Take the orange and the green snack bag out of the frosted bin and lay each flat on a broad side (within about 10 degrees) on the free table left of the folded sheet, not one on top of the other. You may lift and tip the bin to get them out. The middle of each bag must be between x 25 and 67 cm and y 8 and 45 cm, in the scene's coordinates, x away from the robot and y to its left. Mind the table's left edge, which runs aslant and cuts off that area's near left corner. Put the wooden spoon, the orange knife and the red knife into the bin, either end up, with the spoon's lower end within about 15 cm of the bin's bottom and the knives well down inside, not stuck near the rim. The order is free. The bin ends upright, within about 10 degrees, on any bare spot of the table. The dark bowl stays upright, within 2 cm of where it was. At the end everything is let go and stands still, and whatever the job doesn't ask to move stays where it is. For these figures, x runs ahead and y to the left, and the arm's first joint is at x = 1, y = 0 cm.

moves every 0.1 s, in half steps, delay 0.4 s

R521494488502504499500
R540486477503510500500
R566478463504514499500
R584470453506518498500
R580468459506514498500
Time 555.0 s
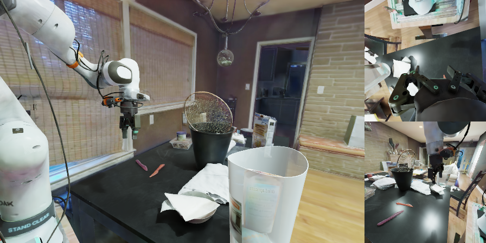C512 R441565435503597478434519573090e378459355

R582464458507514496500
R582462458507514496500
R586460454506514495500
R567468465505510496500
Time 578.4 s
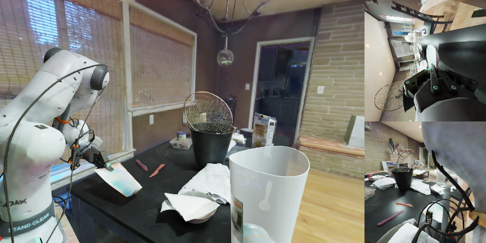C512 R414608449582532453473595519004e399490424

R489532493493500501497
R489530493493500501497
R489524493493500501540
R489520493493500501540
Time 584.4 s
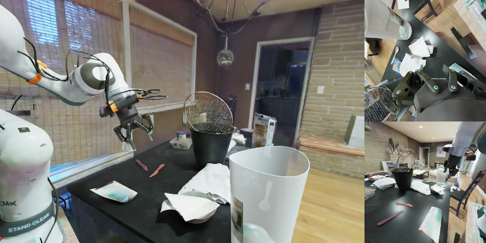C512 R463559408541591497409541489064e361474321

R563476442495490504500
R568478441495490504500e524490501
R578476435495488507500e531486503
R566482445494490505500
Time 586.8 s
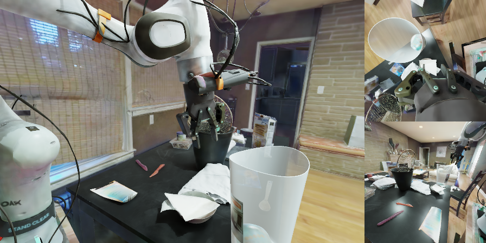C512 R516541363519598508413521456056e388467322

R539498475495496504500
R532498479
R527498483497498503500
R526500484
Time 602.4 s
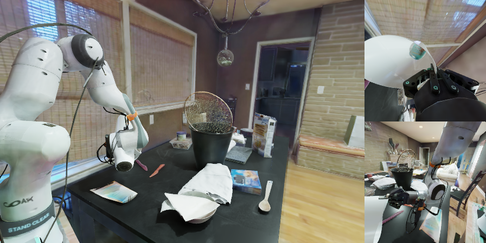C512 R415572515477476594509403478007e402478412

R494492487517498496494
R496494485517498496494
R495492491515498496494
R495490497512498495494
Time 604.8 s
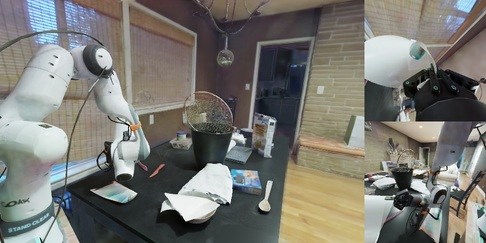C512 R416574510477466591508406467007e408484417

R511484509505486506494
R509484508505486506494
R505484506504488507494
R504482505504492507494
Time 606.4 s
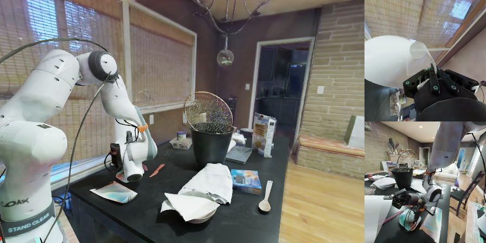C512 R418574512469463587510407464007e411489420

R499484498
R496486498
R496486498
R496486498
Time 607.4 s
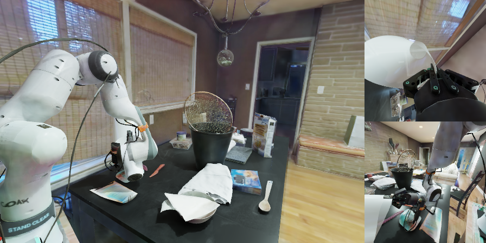C512 R418573512469461587514408464007e411489420

R500494500
R500494500
R500494500
R500496500
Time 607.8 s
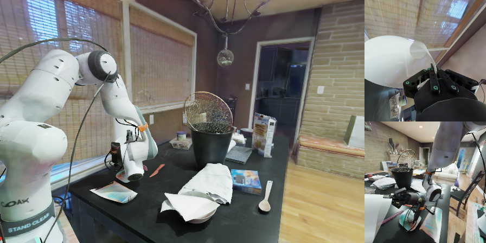C512 R418572512468461586514408463007e411489420

R499496498
R499496498
R499496498
R500496500
R500496500
R494472515492500496494
R487450532485500494494
R478418558474500491494
R471388574467502489494
R479374556462502485494
R491370533460500484494
R519388476456498479494
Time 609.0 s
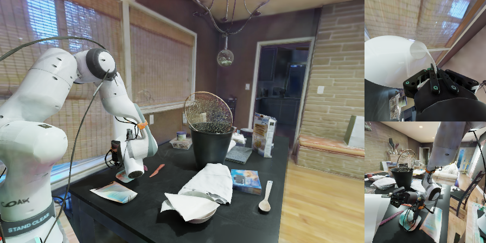C512 R417570515467464587513407466007e409485417

R544408432455494478494
R558434407459496477494
R557450397465496480494
R549462396469496482494
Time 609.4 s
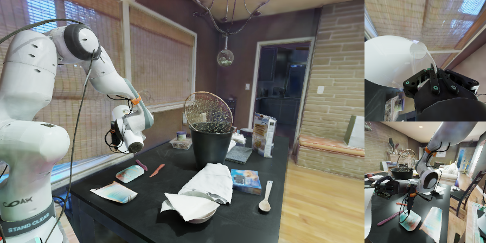C512 R413554525463483591506402484007e402471401

R531476419477498488494
R532476423477498488494
R534474422476496486494
R542472416472496485494
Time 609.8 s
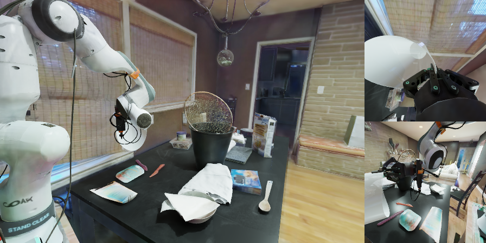C512 R421543515457506590494400503007e401461380

R539470428478498487494
R541466427480500485494
R541466424478498487494
R546466417474498485494
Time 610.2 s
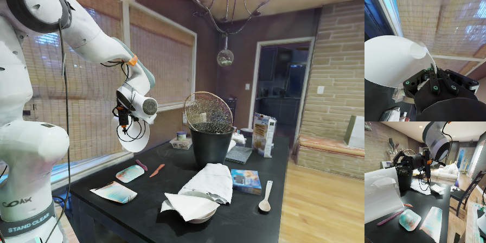C512 R426539504454520586486402515007e400459367

R540470433480500485494
R543464433480500485494
R543464433479498484494
R548462426476496484494
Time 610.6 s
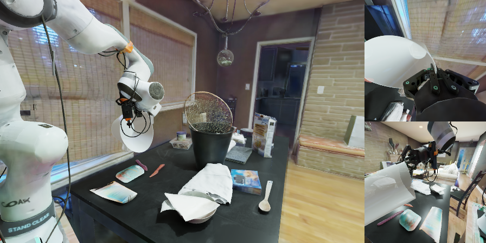C512 R431535494452533581479406526007e398458356

R541462443481496487494
R543458443481496487494
R545458442480494485494
R550456435476494484494
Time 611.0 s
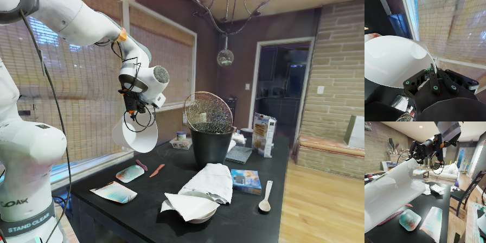C512 R437531483453547575471412536007e396459348

R544460450480496485494
R546458449480496485494
R546458446479494484494
R550458438475494482494
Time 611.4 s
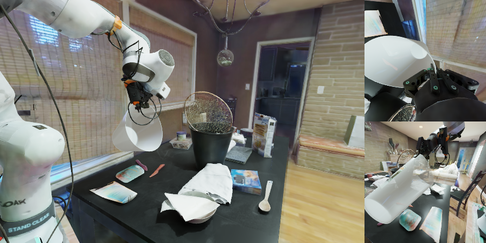C512 R442527472453558567463418544006e393460343

R544462453480496485494
R545462452482494484494
R547464447482492481494
R554466437478490480494
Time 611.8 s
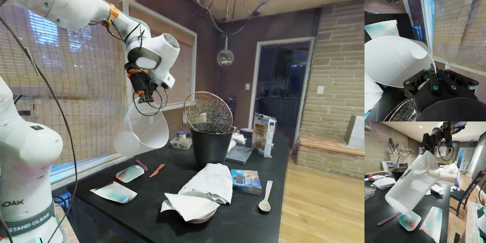C512 R448522462455568558456427552006e391460341

R547470453483492483494
R550474450485490482494
R553478448486488480494
R560482437484484477494
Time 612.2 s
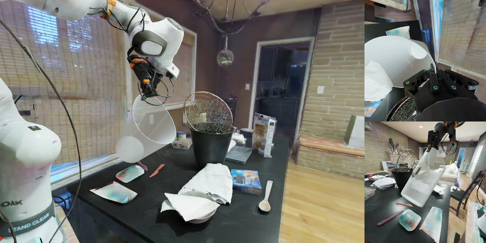C512 R454518450459578547447438557006e390460341

R554484452489486481494
R557486450490482479494
R559488446490480479494
R564490436488478476494
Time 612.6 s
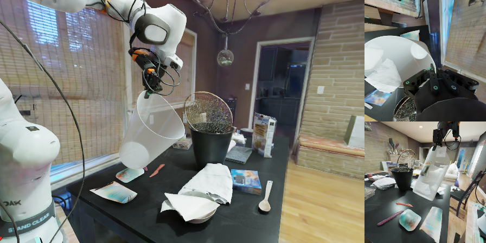C512 R459516441463584539441446560006e390460341

R555488451490480479494
R557488450490480479494
R557488447489478478494
R564488436487476475494
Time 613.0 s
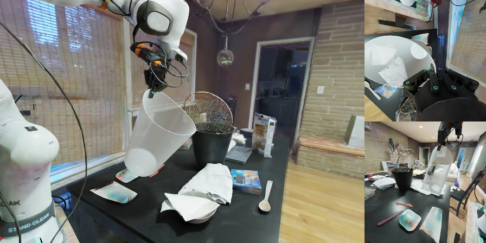C512 R465515430468590531433456559006e389460341

R554488449490480479494
R556486448490478479494
R556484443489478478494
R561484433488476476494
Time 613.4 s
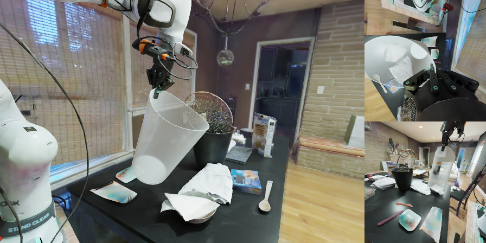C512 R472514420474594522425466556006e389460341

R551484449490478479494
R552484446490478479494
R553486442489476478494
R561486433489474475494
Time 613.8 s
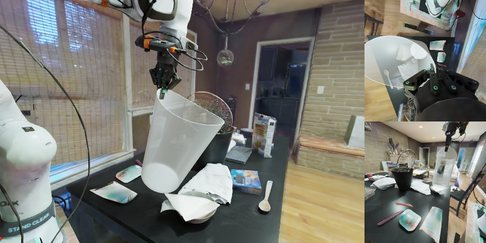C512 R478514410482597514418477552006e389460340

R551486449492478478494
R555496451495476478494
R560506450496474477494
R567516444496470477494
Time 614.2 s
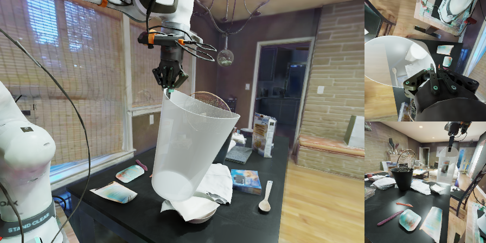C512 R485514399489599506413487547006e388460340

R553516461497474481494
R549526462499474483494
R552534462500472482494
R557544453500468482494
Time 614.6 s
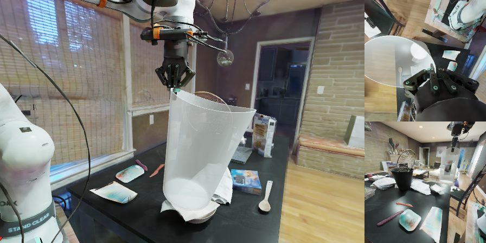C512 R491513388495600501408496540006e386461338

R549536465502474483494
R547538463503472485494
R550538460502470483494
R557544453502468483494
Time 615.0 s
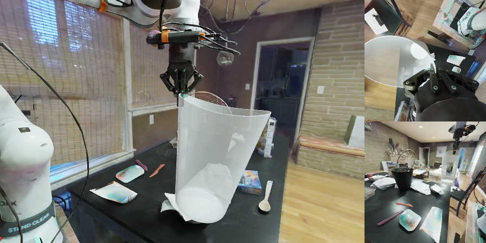C512 R497519378501600498405501530006e386461336

R549534465502474483494
R550536463502474483494
R553536461502470483494
R560542453500468482494
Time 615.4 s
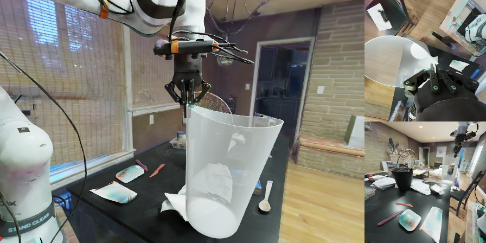C512 R502525371503600499402504522006e386462335

R553532464502474483494e505504488
R550542466500472482494e505504488
R549550472500470482494
R549556477500468482494
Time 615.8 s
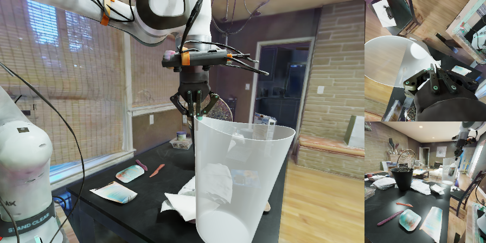C512 R507532363507600500401507512006e386462333

R542564488500470482494
R536562499500472482494
R532558507500474482494
R529540512500478484494
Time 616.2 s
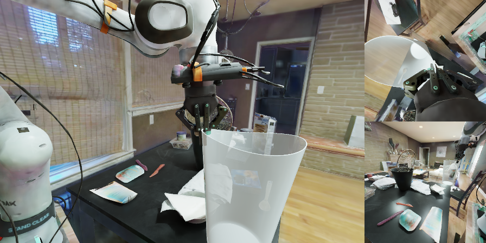C512 R511540355511599500401511503006e386463331

R526530515500482484494
R526522515501486486494
R527518517501486486494
R526516515500488487494
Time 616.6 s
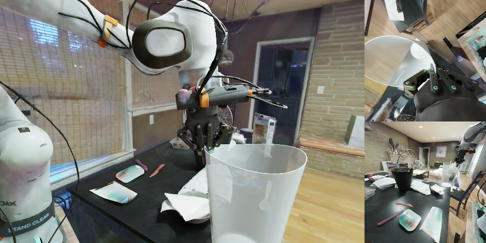C512 R513550351514599502401514494006e387463330

R527514514500488487494
R527506514500490487494
R529506512500490487494
R527506511498492488494
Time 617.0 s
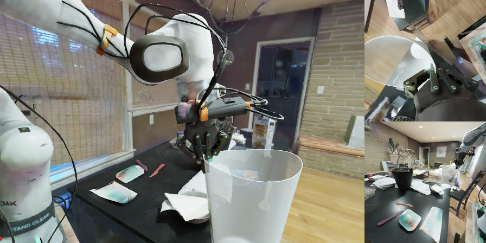C512 R512556352516599503402516490006e387464329

R529508510498492488494
R529504510498492488494
R529500510498492488540
R527500511499492490540
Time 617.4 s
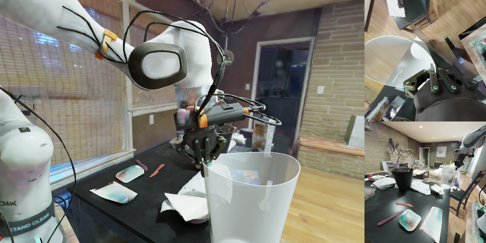C512 R512558352516599503402517490006e387464329

R527500511499492490540
R523502509498492491538
R521502509499492493529
R521504509499492493520
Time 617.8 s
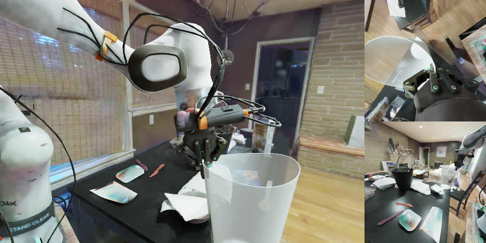C512 R513559352517598503402518489012e387464329

R521504509499492493512
R521502509499492493500
R519502510498492494500
R520502512498492494500
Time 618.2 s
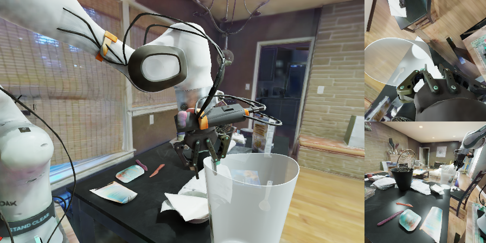C512 R513559352518598504402518489048e387464329

R519502510498492494500
R521502509498492494500
R521502509499492493500
R521502509499492493500
R521502509499492493500
R521502509498492491500
R519500510498492491500
R515502508498494494500
R512502508497494497500
R511502507497494497500
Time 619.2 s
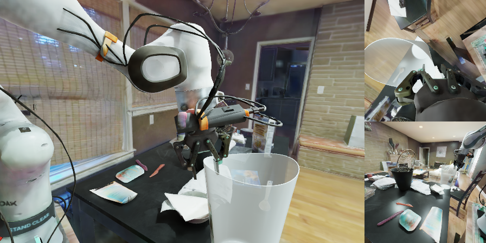C512 R514559352518598504402519489056e388464329

R512502505497494497500
R512502505497496497500
R512500505499496496500
R512500505499496496500
R512500505499496496500
R512500505499496496500
R512500505499496496500
R509502505
R507502505
R503502503
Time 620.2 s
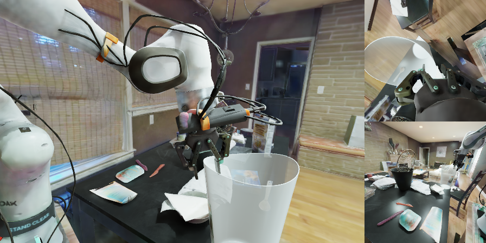C512 R514559353520598504403520488056e388464330

hold
hold
hold
R494476502
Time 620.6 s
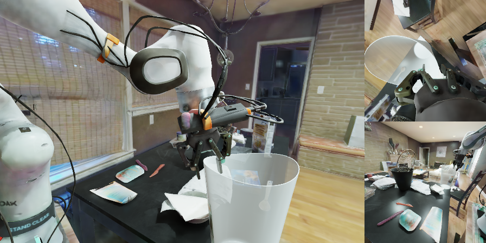C512 R516559353521598504403521486056e388463330

R488454502
R478432511500498500500
R463414515500496503500
R446420532501496504505
R436432545502494506505
R441452542502496506500
